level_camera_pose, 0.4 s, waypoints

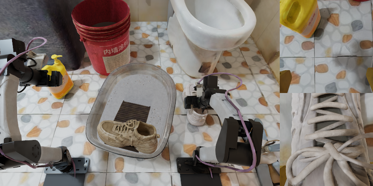R 300 777 450, 0 93 37, 100 0 0, 94. L -395 550 437, -1 87 48, 100 0 1, 94. Camera 856, 0 83 56, 100 1 0
R575694363500593537600500500094 L401638359499587548600500501094

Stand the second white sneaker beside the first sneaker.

R568661353495595531600502508094 L401637359
